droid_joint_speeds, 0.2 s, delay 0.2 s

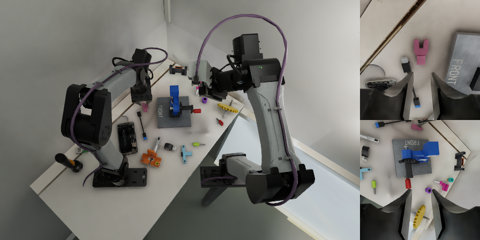R joints 6 62 76 -74 -43 -77, 212 -93 273, 30 72 -63, 93 -8 35, 29. L joints -15 92 61 -41 -6 -20, 305 127 66, 33 2 -94, 9 -100 1, 26. Camera -192 -8 837, 47 -2 -88, -2 -100 1

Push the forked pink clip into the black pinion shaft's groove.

[0.00, 0.00, 0.00, 0.00, 0.00, 0.00, 0.65, 0.00, -0.01, -0.01, -0.01, 0.01, -0.01, 0.70]
